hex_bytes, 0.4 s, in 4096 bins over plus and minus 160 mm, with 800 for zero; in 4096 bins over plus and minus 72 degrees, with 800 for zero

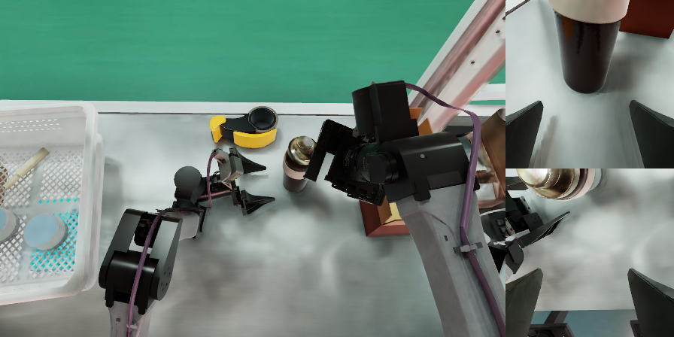R 145 545 235, -10 89 44, 93 25 -28, 86. L 35 747 318, 98 -4 22, 21 -8 -97, 87. Camera 786, 0 90 43, 100 0 0

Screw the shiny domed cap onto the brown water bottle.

7FD8018038008008000008018068028007FC7F9007
